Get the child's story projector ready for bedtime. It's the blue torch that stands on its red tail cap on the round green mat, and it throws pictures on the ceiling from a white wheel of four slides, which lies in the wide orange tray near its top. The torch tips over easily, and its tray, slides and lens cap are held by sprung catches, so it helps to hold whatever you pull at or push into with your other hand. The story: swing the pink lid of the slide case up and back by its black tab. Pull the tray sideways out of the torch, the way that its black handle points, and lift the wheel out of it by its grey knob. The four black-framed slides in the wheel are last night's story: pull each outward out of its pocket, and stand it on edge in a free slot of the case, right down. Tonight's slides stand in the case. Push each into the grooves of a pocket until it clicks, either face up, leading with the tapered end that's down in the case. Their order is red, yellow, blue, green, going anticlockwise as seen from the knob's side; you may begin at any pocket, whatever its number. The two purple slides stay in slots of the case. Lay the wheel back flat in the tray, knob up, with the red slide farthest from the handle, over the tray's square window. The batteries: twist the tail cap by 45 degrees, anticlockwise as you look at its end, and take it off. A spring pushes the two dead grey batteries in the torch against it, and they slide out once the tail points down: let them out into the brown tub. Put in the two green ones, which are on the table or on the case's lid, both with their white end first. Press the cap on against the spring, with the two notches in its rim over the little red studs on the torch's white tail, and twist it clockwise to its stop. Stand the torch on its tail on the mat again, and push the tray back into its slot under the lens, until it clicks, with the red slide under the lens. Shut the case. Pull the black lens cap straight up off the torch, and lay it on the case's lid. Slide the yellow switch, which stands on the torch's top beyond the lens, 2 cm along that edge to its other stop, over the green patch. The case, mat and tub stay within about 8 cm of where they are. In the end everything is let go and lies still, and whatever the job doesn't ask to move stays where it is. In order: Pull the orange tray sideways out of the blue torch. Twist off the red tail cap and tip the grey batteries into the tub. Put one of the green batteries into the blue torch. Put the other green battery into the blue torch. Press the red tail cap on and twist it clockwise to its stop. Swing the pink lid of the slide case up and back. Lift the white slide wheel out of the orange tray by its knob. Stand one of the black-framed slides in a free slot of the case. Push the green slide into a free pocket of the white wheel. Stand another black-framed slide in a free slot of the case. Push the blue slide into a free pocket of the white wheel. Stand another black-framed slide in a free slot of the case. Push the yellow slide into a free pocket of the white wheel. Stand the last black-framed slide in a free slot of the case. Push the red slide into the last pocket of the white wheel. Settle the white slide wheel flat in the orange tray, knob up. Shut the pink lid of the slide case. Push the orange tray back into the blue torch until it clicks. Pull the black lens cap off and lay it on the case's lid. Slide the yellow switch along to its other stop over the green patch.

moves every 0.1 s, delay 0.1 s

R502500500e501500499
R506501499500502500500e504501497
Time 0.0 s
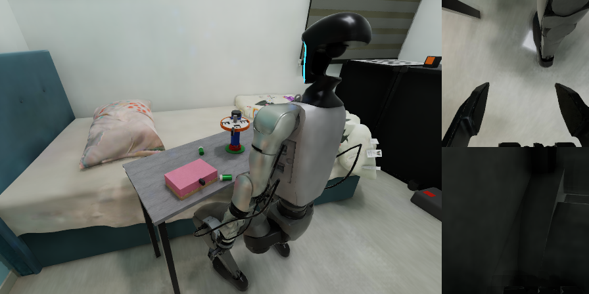C529 R551681427453588513581537545080e582598409 L497677360482597513580507560080e518587354

R513502498500504501500e509502493
R520502498500507501500e513503490
R528502499501509501500e518503486
R536501500502510501500e523502484
R541498499502512502500e526501482
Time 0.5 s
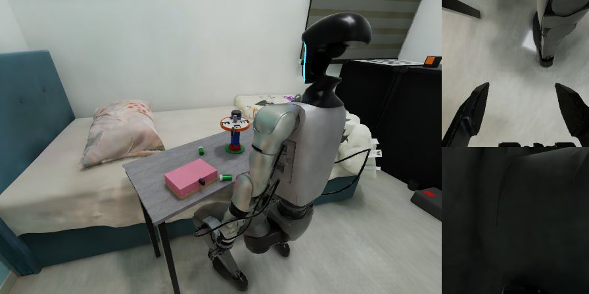C529 R561683424455588516585537537080e589599403 L497677360482597513580507560080e518587354

R546495498503512502500e529499476
R551490499504512501500e531495473
R555485498505512501500e533492471
R559479498507511501500e535487470
R559472497508510501500e535482470
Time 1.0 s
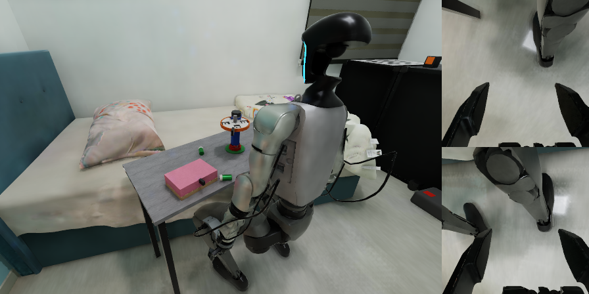C529 R585679419458587526590536525080e602596392 L497677360482597513580507560080e518587354

R557465498509508501500e534477469
R553458498509505501500e533472469
R549453497509503501500e531468471
R543448496508501501500e529463473
R535445496508499502500e526460476
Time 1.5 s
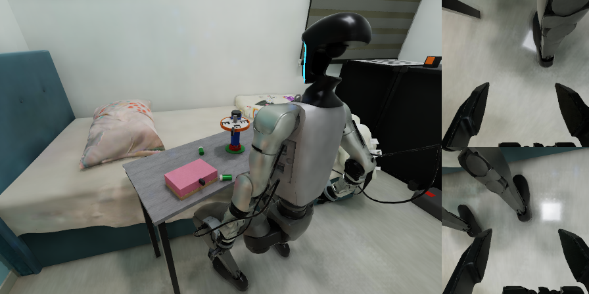C529 R608663413460584536591534523080e616584379 L497677360482597513580507560080e518587354

R527443497507497503500e523458479
R520443496506496504500e519457483
R513443497505494504500e516456486
R506445496504494505500e513456490
R501449497503493505500e510458493
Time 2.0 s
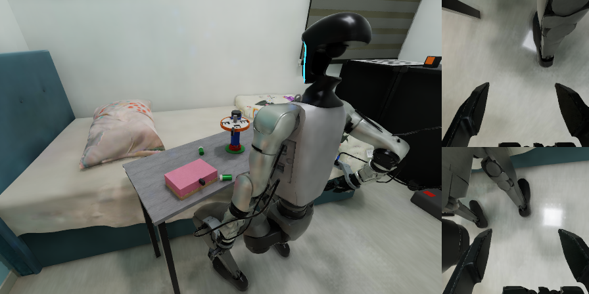C529 R615640408452580536587538532080e624566371 L497677360482597513580507560080e518587354

R497454496502494505500e507461495
R495459497501494505500e505465497
R494464497500495505500e503469499
R495470498500496504500e502475500
R497477498499497502500e501480501
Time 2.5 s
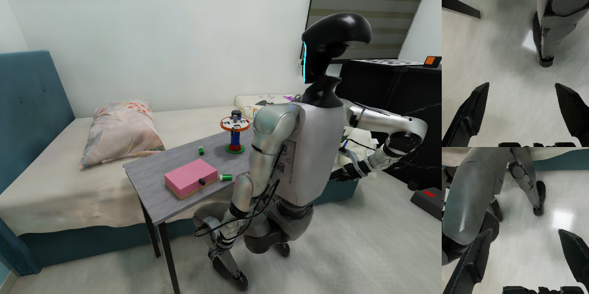C529 R611624405442575531580546539080e626553369 L497677360482597513580507560080e518587354

R499485500e501486501
R502491501e501492501
R505495501
R507497501
R507497501
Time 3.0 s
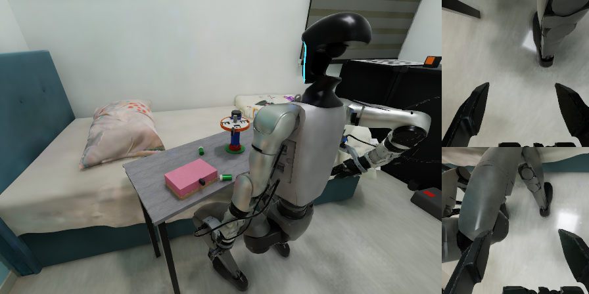C529 R609621405440574529578547541080e626549369 L497677360482597513580507560080e518587354

R507497500
R507497500
R507497501
R507497501
R507497500
R507497500
R507497500
R507497500
R507497500
R505498501
R503499501
R502499500
hold
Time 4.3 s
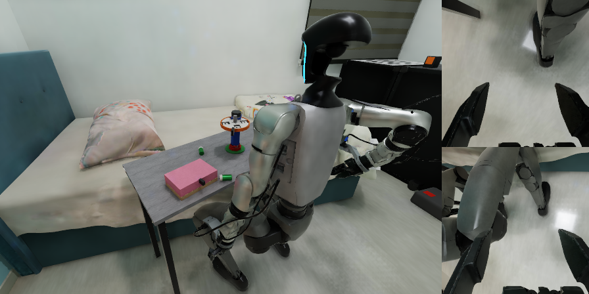C529 R611620405441575530579546540080e627550370 L497677360482597513580507560080e518587354

hold
R494498507503496502500e502503502
R476494522510487506500e505512507
R451485541521474512500e509524514
R429472551532461514500e510534522
R418457550540453514500e510538529
R417445539546450511500e507538534
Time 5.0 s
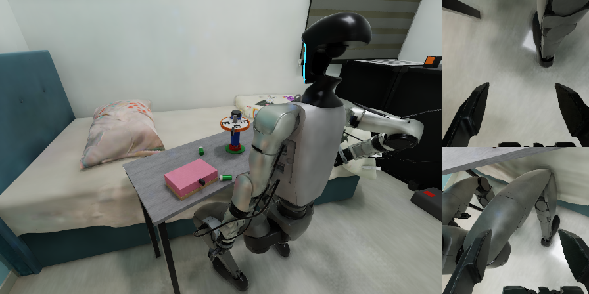C529 R589612422418553523547537580080e629559376 L497677360482597513580507560080e518587354

R425441525549452507500e504535537
R439445511548458504500e501529535
R455456501541467502500e499521530
R473471497529479500500e499512520
R487485497515490500500e499505509
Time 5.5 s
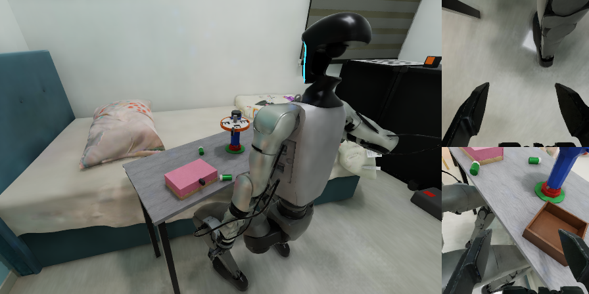C529 R564591428408538500491479597080e630571389 L497677360482597513580507560080e518587354

R495494499507496500500
R498497500503498500500
R498498501
R498498501
R498498501
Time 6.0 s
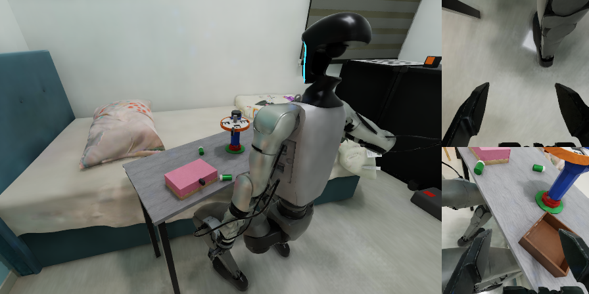C529 R563590428408539499488475596080e630572391 L497677360482597513580507560080e518587354

R498498500
R498498501
R498498501
R498498501
R498498500
R498498500
R498498500
R499498501
R499498501
R499498501
R497498502501500502500e499503501
R492497507500502505500e497507505
R485497514498505510500e494513510
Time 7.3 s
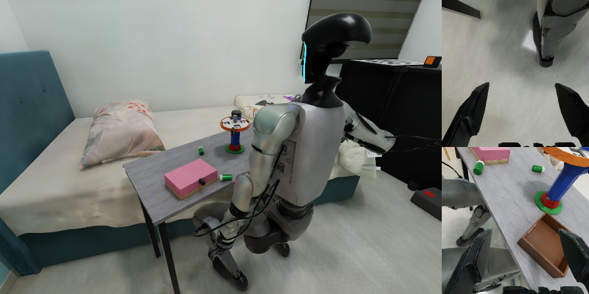C529 R562589429407537499489474596080e629574392 L497677360482597513580507560080e518587354

R478496520496507514500e491518515
R473497524494508516500e488521521
R468498526492508517500e485522525
R464500527490507516500e482522529
R461502525489507515500e479520531
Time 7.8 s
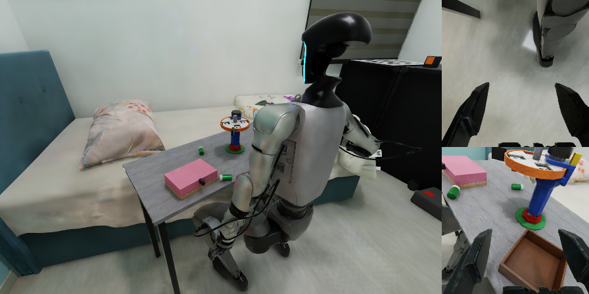C529 R550588440402515509506480598080e624581401 L497677360482597513580507560080e518587354

R459505523489506511500e478517532
R459508520490505508500e477513532
R460509517492503505500e477509531
R464509513494502502500e479506528
R469508510496502500500e482503524
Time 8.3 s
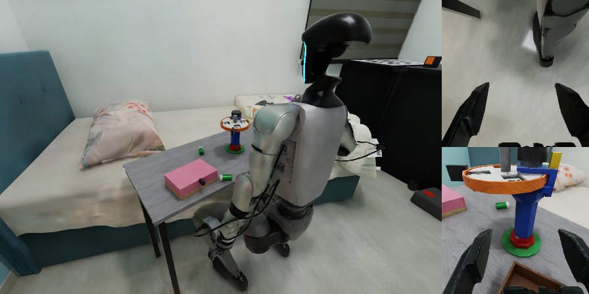C529 R533590449401505516516494599080e615587413 L497677360482597513580507560080e518587354

R476506507498502499500e486501518
R485503504e491500512
R492499502e495500507
R496495501
R497493501
